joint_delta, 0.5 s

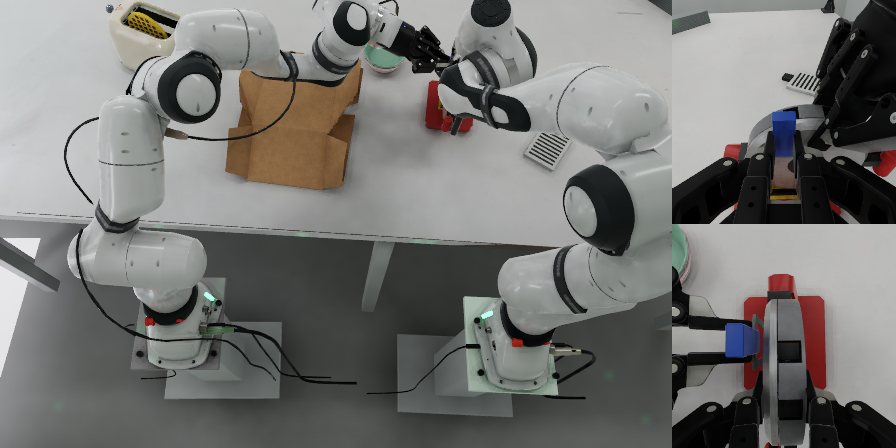R joints 2 -10 17 -136 -12 143 35, 522 -239 146, 33 -6 -94, -11 -99 2, 31. L joints -5 47 -51 -86 -42 146 97, 563 -206 165, -11 -90 -42, -99 12 0, 18. Camera -313 19 1129, 41 2 -91, 6 -100 1

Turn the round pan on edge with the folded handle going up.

R501491500492508500496469 L496504502501503505501482
